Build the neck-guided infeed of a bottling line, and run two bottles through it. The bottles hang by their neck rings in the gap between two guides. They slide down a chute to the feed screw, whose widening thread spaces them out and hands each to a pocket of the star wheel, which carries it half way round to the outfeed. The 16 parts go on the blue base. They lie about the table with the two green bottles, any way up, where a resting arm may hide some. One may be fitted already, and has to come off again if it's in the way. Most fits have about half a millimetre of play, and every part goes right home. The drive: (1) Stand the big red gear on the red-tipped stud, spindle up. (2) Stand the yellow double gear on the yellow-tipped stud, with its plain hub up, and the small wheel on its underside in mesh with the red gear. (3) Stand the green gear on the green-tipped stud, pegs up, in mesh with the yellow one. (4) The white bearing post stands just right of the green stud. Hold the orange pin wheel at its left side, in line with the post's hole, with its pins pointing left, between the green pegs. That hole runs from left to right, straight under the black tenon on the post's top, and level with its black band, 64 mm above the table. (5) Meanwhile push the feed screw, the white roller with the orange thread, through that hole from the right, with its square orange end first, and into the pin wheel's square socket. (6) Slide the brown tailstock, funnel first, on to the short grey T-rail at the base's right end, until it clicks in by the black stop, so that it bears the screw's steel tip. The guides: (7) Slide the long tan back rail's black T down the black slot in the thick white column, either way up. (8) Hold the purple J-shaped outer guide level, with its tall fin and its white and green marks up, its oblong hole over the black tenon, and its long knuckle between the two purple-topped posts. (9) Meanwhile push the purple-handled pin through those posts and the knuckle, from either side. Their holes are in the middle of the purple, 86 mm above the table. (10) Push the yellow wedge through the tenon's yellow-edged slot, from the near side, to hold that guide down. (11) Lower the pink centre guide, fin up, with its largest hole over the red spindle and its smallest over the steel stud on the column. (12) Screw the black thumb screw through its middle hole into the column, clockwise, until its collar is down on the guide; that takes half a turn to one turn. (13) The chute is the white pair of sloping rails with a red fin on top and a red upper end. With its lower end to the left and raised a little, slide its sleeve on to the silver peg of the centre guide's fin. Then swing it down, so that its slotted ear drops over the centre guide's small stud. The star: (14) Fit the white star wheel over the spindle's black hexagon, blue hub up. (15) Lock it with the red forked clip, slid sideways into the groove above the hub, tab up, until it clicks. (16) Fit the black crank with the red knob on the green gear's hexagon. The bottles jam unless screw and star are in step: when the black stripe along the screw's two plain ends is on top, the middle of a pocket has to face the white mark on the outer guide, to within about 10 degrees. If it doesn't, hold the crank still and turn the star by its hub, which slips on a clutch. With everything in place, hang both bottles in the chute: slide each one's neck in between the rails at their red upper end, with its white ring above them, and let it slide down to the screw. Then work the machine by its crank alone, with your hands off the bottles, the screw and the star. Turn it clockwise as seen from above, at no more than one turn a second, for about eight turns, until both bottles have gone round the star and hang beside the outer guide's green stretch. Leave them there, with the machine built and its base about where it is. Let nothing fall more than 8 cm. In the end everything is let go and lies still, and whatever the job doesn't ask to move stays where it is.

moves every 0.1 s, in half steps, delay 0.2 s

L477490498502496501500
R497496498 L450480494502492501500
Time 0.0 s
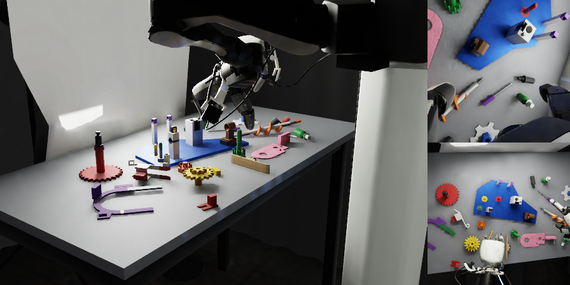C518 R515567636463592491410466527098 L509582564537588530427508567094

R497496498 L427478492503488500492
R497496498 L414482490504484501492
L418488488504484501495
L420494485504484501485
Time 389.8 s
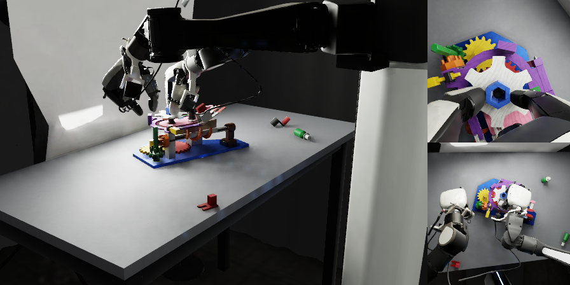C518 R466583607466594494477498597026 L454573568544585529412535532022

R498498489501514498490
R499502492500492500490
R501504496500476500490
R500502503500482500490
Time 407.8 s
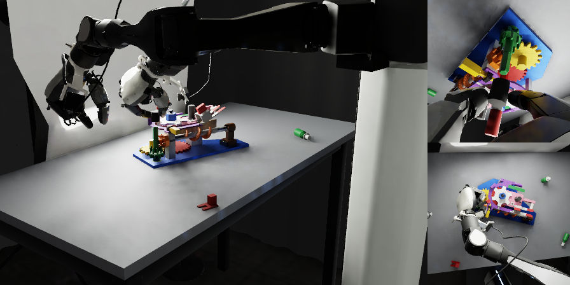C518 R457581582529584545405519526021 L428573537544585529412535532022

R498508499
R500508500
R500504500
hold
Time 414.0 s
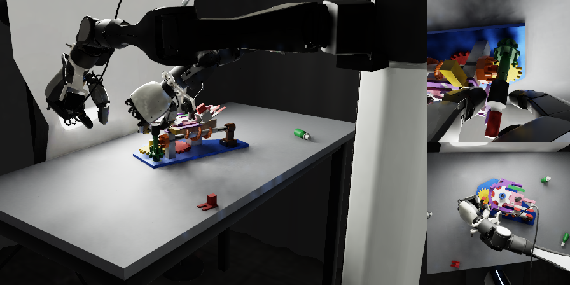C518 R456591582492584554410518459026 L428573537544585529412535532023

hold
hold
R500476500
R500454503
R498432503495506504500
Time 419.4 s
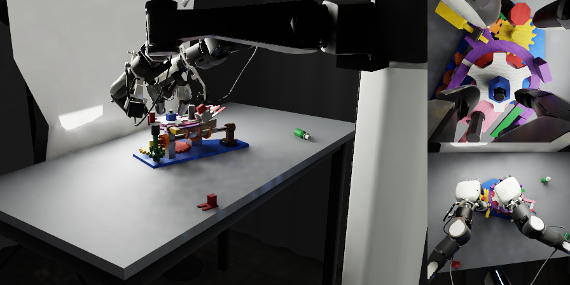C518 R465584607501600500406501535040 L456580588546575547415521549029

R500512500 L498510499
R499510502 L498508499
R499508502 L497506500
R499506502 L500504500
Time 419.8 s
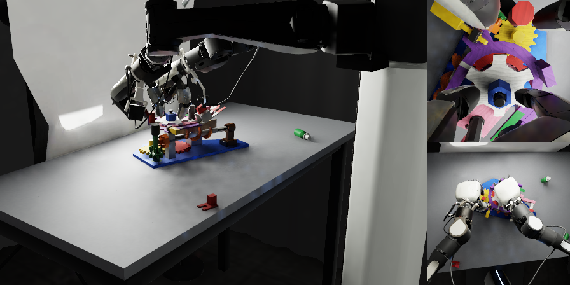C518 R465587607501600500406501535040 L456582588546575547415521549029

R500502500500500500460 L500502500500502500468
R500500500500500500460 L500500500500502500468
R499500502500500500473 L497500500500500500483
R500500503500500500479 L498500499500500500490
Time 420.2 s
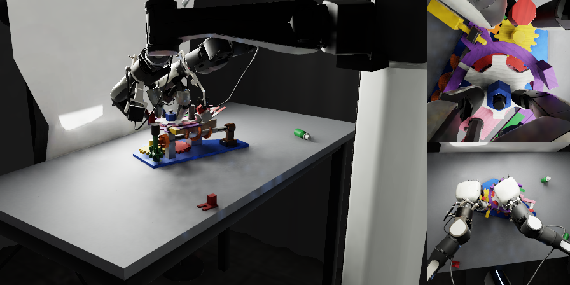C518 R465588607500600500406500535028 L456582588546575547415521549018

R502500501500500500479 L500500500500500500490
R502500501500500500479 L500500500500500500490
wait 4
R500498500500514500490
R499496502502530501490
R499496502503534500490
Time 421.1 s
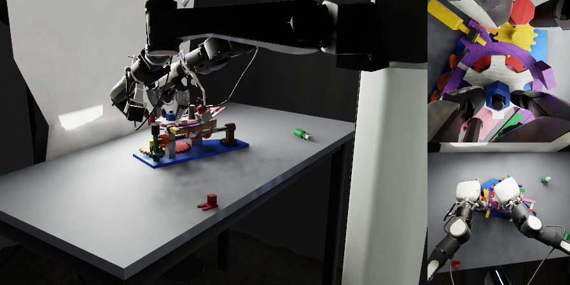C518 R465588607500600499407500537026 L456582588546575547415521549015

R500498497503532500490
R498500496501532498490
R499500494501530498490
R499498494503530500490
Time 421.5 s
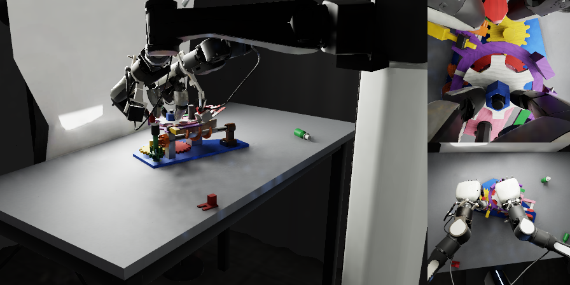C518 R465588607500600499419500558026 L456582588546575547415521549015

R499498494503530500490
R499498494501518498490
R499498494
R498498496
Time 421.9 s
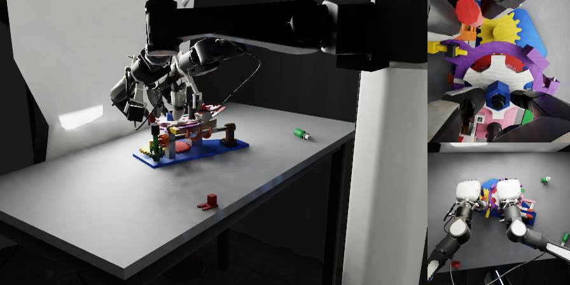C518 R465588607500600499430500571026 L456582588546575547415521549015

hold
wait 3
R500500500500500500517 L500500500500500500518
R500500500500500500517 L498500499500500500518
R500500500500500500512 L500500500500500500513
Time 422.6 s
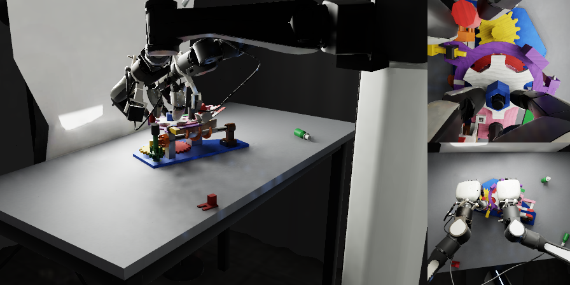C518 R465588607500600500431500572026 L456582588546575547415521549015

R500500500500500500507 L500500500500500500507
R500500500500500500506 L500500500500500500506
R500500500500500500505 L500500500500500500505
R500500500500500500505
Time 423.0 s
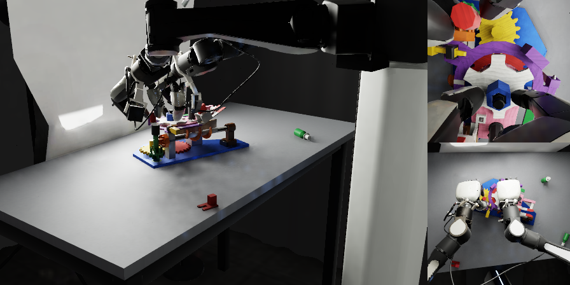C518 R465588607500600500431500573030 L456582588546575547415521549020

R500500500500500500505
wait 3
R502480501 L498478499
R504458501 L500456497
R501432506 L500432500509496501500
R500420507502498501500 L501426498511494505500
R506444536 L514458470502496511500
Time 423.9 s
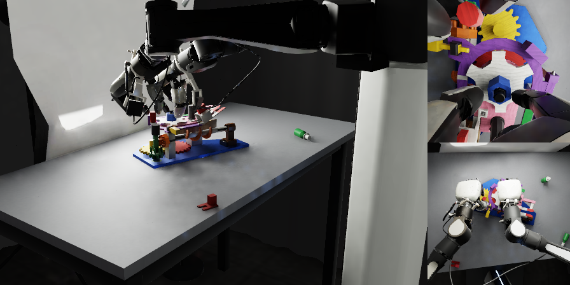C518 R466584607502600500431501573032 L456577588546576547416520550021

R515474565502498501500 L527490448495498514500
R525492579501498498500 L534510438490498515500
R532502589502502497500 L533516435489498519505
R531502591503502495500 L533520435488500521505
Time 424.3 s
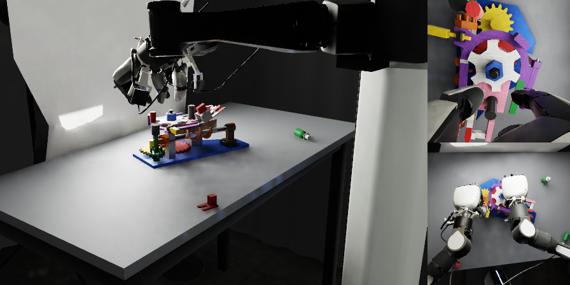C518 R467574612501600502429500570032 L459571582539578548413514548021

R531504588503500495500 L535522434485502521505
R521502561 L521514456490500515505
R521500564503502500500 L523512457491502516506
R524500571504500498500 L526516450491502520505
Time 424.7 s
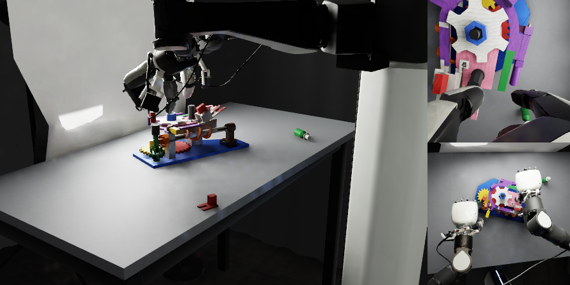C518 R472575628505600504428500570032 L466575570528586542411507546023

R527500580 L533520440488502524505
R523500565501502498500 L523514457491502516500
R526502567502502497500 L524514456491506516505
R527506573505500496500 L527516448491508520505
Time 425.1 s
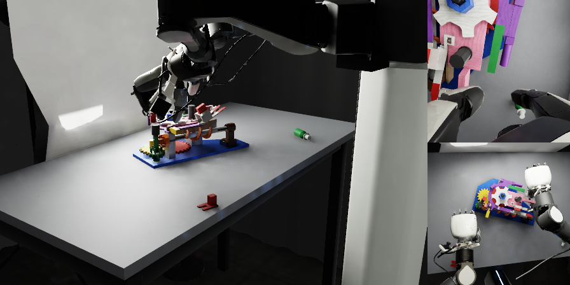C518 R475574636506600506427500568032 L470578562518591537411499546024

R528508578505500496500 L533520435487508522505
R523506561 L524514459490506515500
R525510562501502498500 L524514456491508513505
R524516566502500497500 L528516446491512516505
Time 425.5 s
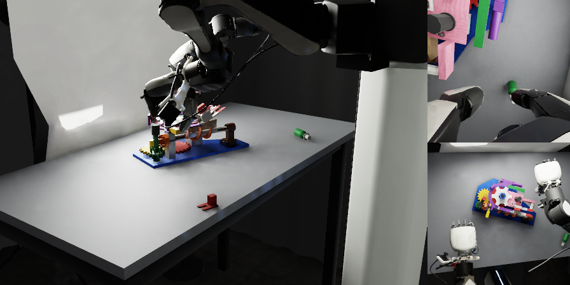C518 R479575648509599509426500567032 L475581552509595531414492550025

R528520571502500497500 L533520435486514517505
R529526570 L536520435485518514500
R525530562502502497500 L536522435485520511500
R519530545 L532520441486518510500
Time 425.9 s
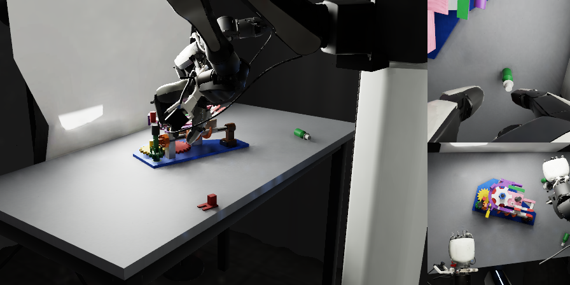C518 R483578658511599511425501566032 L480584542502597525418487556026

R511528530501500498500 L532520444488516504500
R504530518 L536522442487518501500
R504528512503498500500 L535522444487518501500
R505526511 L534522441488518496500
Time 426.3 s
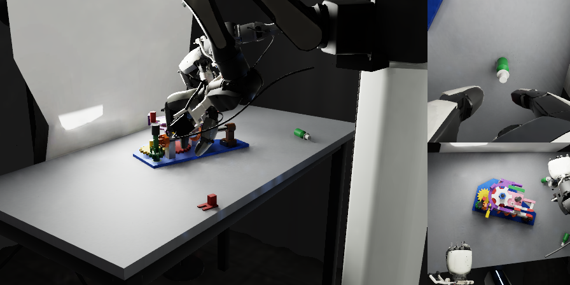C518 R486583666512598512425501566032 L486588531500599517426488566026

R503524507 L534522438487518494500
R501518506 L524518449489516495500
R503516507 L520518458495512494500
R501514506 L519520462495510494500
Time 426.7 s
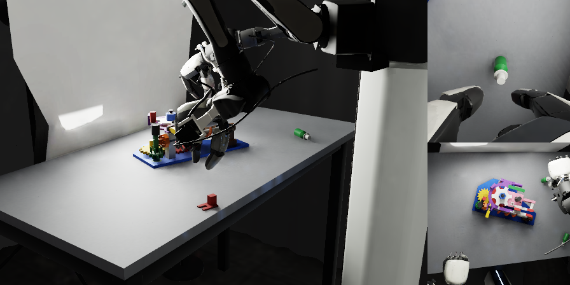C518 R486587668512598513425501566032 L493592519504599509434496575026

R502512504 L515516472496506495500
R502510504 L513520485502504494500
R500508503 L507524490505504493500
R500506503 L505522493503504495500
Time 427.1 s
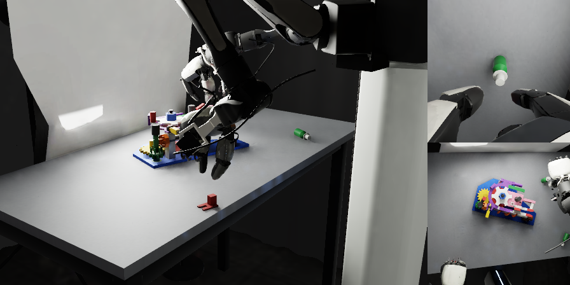C518 R487590669513598513425501566032 L496596513508599506438500578026

R500506500501498498500 L502520497503504495500
R500506500 L503518502505502496500
R500506500 L502514501
R500504500 L503514502504502498500
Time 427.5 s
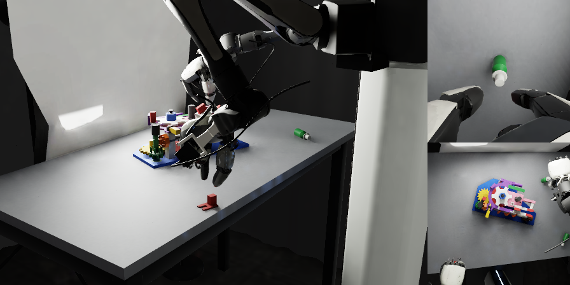C518 R487591670513598514425501566032 L497600512512599509440500580026

L502514504
L500512503
L502510501
L502508501
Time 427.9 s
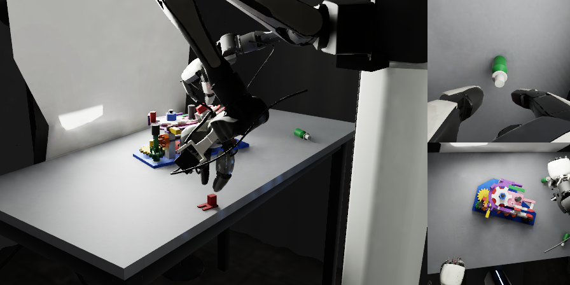C518 R487591670513598514424501565032 L497602512513599510440500580026

L503508502
L502504504
hold
hold
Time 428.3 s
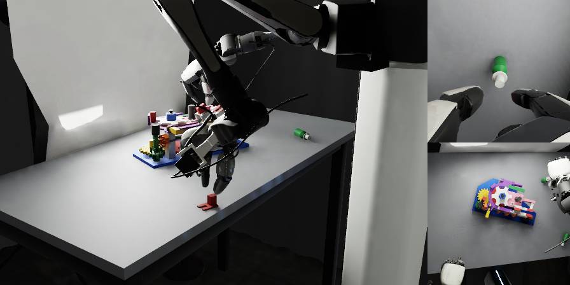C518 R487591670513598514424501565032 L497604512514599511440500580026

hold
L500514503
L500524503
L503522502
L503518502
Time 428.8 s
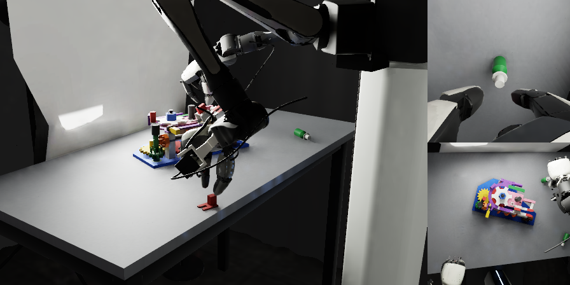C518 R487591670513598514424501565032 L497606513513599511440499580026

L502516501
L502514501
L503512500
L502512501
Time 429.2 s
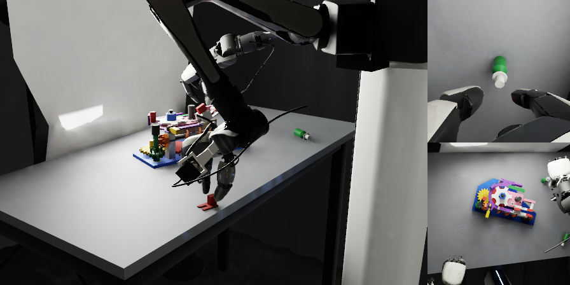C518 R487591670513598514424501565032 L497608513513598511440499580026

L502512501
L502510501
L502508501
L500508500
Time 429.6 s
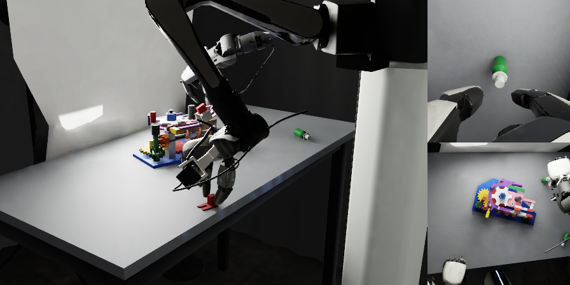C518 R487591670513598514424501565032 L498611513514598511440499580026

L500504500500498500471
L500502500500498500471
L500500500500500500484
L500500500500500500493
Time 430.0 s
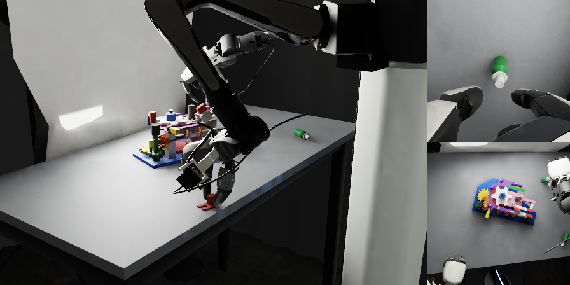C518 R487591670513598514424501565032 L498612513513598511440499580011

L502500501500500500493
L500500500500500500493
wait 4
L500476500
L502452501
L496432512498498506493
L492424526496494512493
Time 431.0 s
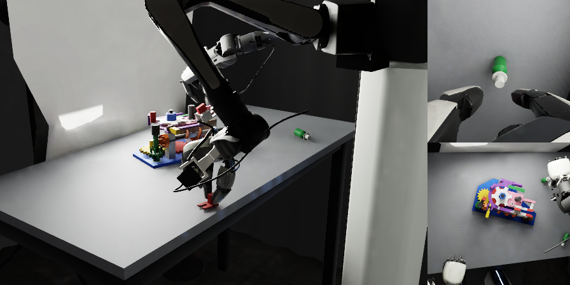C518 R487591670513598514424501565032 L498608513514599510440500580011

L490442549505490511493
L487462567514488508493
L486476571517488507493
L485478573515488506493
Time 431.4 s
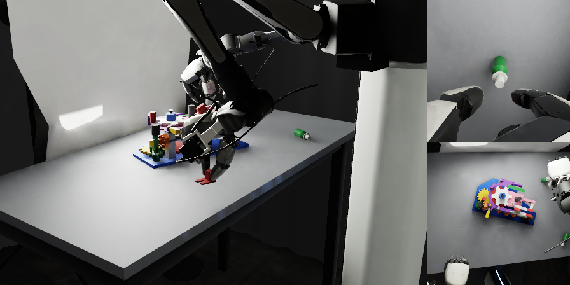C518 R487591670513598514424501565032 L496598519507599512436495577011

L486480576517488504493
L486480576518488503493
L493488549512492501493
L491488547510492500493
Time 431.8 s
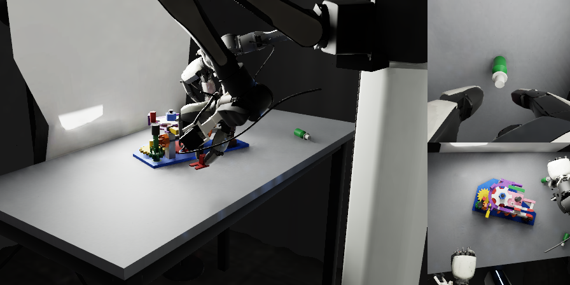C518 R487591670513598514424501565032 L492593535500597524431483570011

L486486558510490500493
L484478574514490500493
L491486550510492500493
L493488549507494497493
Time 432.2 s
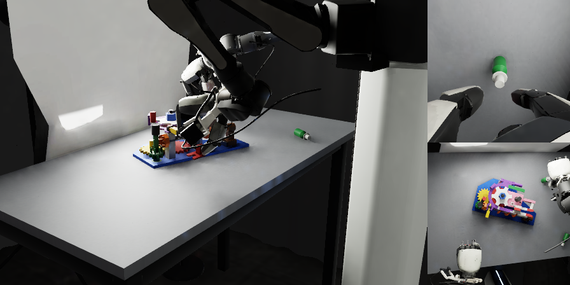C518 R487591670513598514424501565032 L490591544497596529427478565011

L487486560506492499493
L483478576510490500493
L491486550507494497493
L493488549505496496493
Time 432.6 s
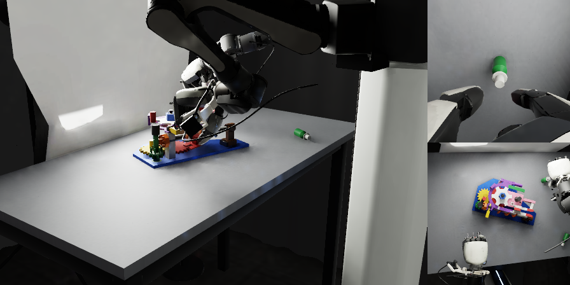C518 R487591670513598514424501565032 L487588554495594533424475560011

L487486560502494497493
L483478576504492498493
L492486553503496495493
L493486551502496494493
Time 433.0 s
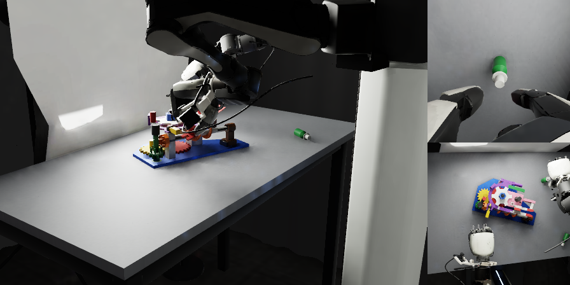C518 R487591670513598514424501565032 L485585565495594534422475557011

L487484560498494496493
L483478576501494496493
L494486554
L493486551499496494493
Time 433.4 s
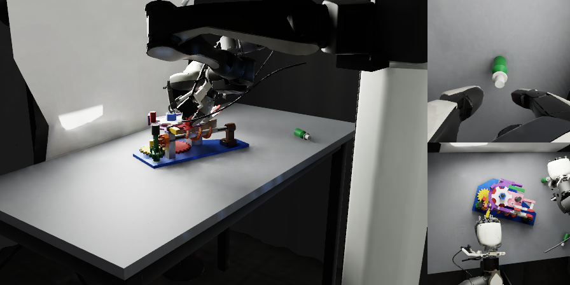C518 R487591670513598514424501565032 L482581576495594533419477554011

L487484560495496494493
L483478576497494493493
L492484553499496494493
L493486551497496493493
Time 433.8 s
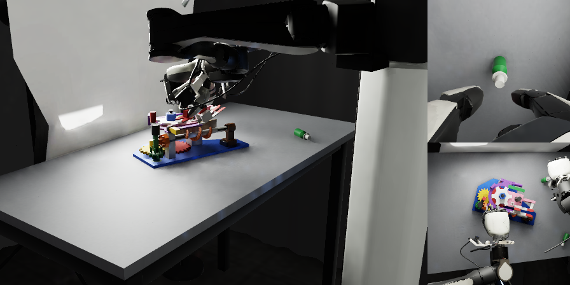C518 R487591670513598514424501565032 L480579586497595531417481553011

L489484561495496494493
L483478576496494492493
L492484553499496494493
L492486553497494493493
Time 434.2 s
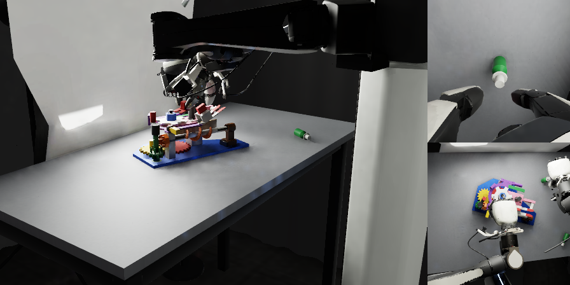C518 R487591670513598514424501565032 L477575599500596527415486550011

L489486561493492493493
L484480567496490492493
L489484568496490492493
L489492561495490494493
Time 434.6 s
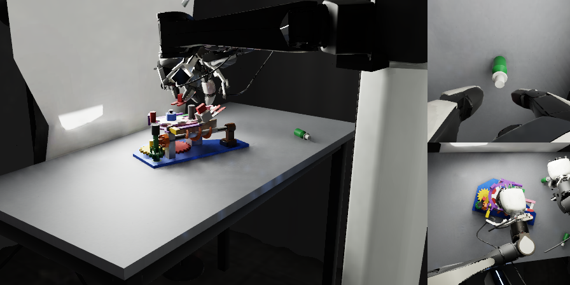C518 R487591670513598514424501565032 L474572610503597524412491547011

L494496543496492495493
L498514520493496495493
L498528506491496496493
L497528500492496497493
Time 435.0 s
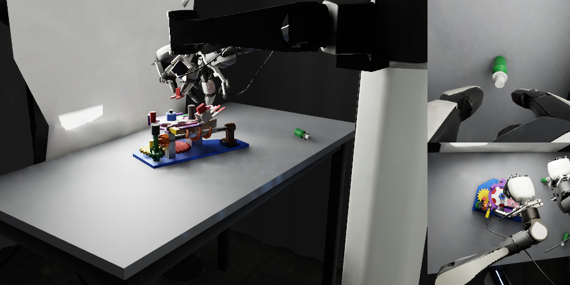C518 R487591670513598514424501565032 L473571617505598521410496543011

L498526499494498498493
L498522499
L500516497
L496514495
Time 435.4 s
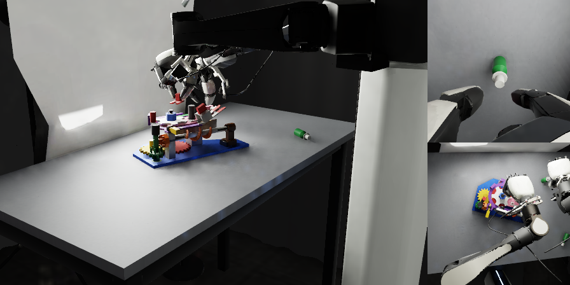C518 R487591670513598514424501565032 L472576618507598516409499541011

L492512494500498500493
L493510495
L495508497
L494508498
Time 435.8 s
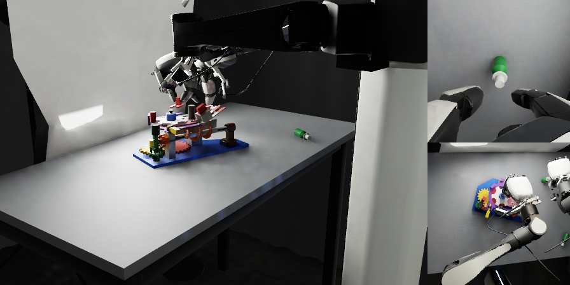C518 R487591670513598514424501565032 L472578617507599516409500541011

L494508498
L495508497
L497504498
L497502498
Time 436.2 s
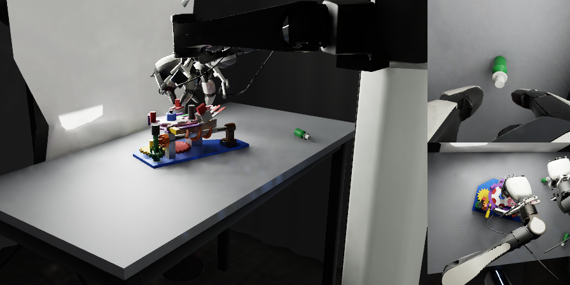C518 R487591670513598514424501565032 L472580617507599516409500541011

hold
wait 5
L500504497
L500506493500500503493
L500506493
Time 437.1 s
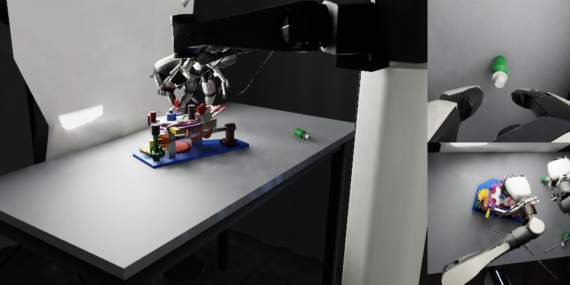C518 R487591670513598514424501565032 L471580617506599516409499541011

L502506494500500503493
L501504496502500504493
L499502494
L501502496
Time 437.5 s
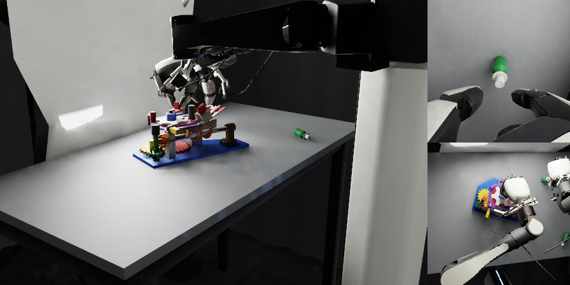C518 R487591670513598514424501565032 L471581616505598517409497541011

hold
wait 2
L497502493500498500506
L494502488
L494502488
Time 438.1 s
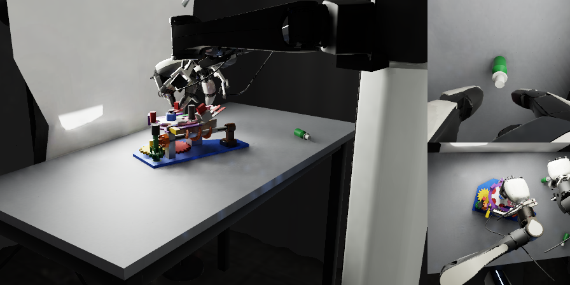C518 R487591670513598514424501565032 L471581615504598517409496541011

L495502487
L495502487
L496502488
L495502487
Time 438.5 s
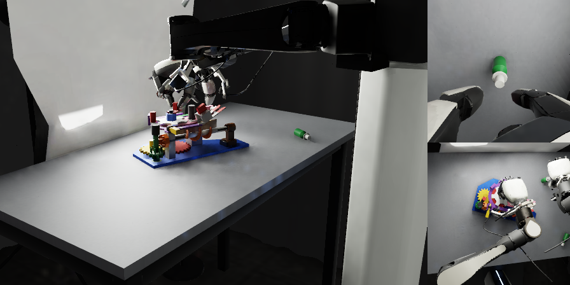C518 R487591670513598514424501565032 L470581614503598518409496540011

L496502485498502499500
L494502484
L494502484
L495502487
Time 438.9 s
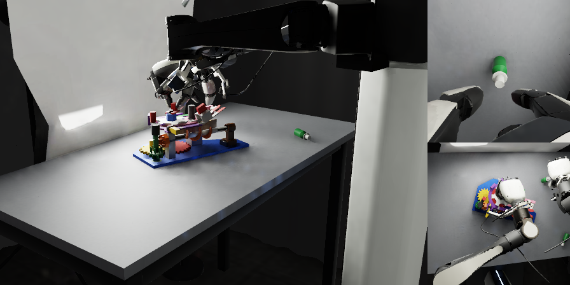C518 R487591670513598514424501565032 L469581611504598518409496541011

L496504488
L495504489
L495504489
L495504489
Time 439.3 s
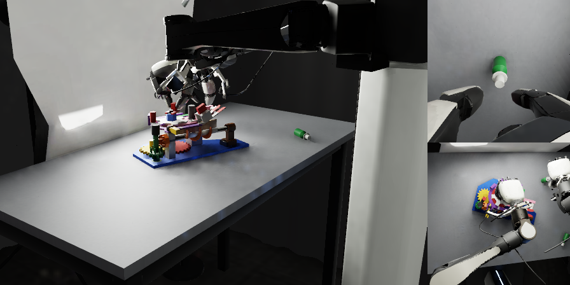C518 R487591670513598514424501565032 L469581611505598520409496542011

L495504489
L495502489
L497502490
L497502490
L498500496
L499498504
L501498506
L501498506500498500517
L502498504500498500517
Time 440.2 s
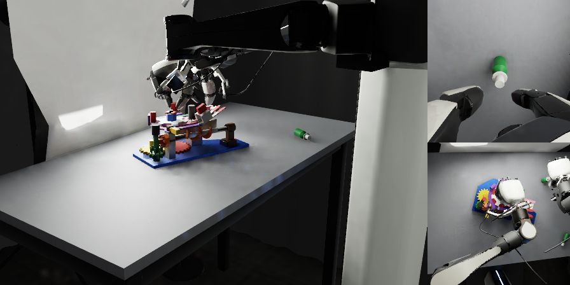C518 R487591670513598514424501565032 L469581611504598518409496542011

L502498504500500500510
L504496512504502501507
L507496517506504499505
L505496511503504500505
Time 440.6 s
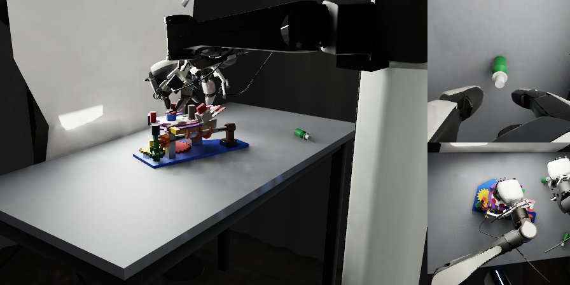C518 R487591670513598514424501565032 L468582609503599515408497539016

L504496508
L504498505
L502498504
hold
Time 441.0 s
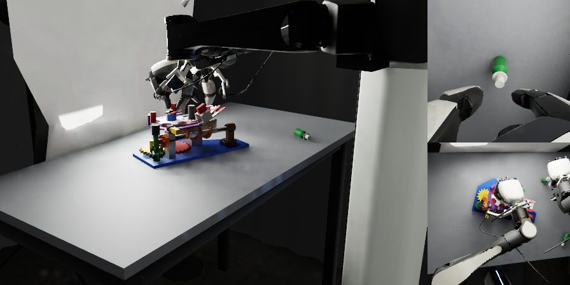C518 R487591670513598514424501565032 L469582610504599516409497540017

hold
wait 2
L498480499
L497458498
L498436499503500500500
